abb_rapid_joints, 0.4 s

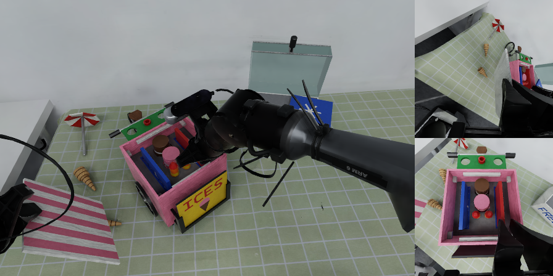R joints 46 111 -91 -11 42 15, 374 40 160, 42 31 -85, 60 -80 0, 19. L joints 15 38 -34 -17 49 -29, 206 305 225, 69 -3 -72, 51 -68 53, 5. Camera 17 9 606, 66 3 -75, 0 -100 -5
T_ROB_R: MoveAbsJ [46.4,111.4,-90.5,-11.2,42.0,14.7], vmax, fine, tool0;
T_ROB_R: g_MoveTo 18.5;
T_ROB_L: MoveAbsJ [15.4,37.9,-34.1,-16.5,48.6,-28.6], vmax, fine, tool0;
T_ROB_L: g_MoveTo 4.9;

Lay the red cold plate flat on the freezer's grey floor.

T_ROB_R: MoveAbsJ [45.8,114.2,-91.2,-10.7,39.4,13.6], vmax, fine, tool0;
T_ROB_R: g_MoveTo 19.5;
T_ROB_L: g_MoveTo 0.0;
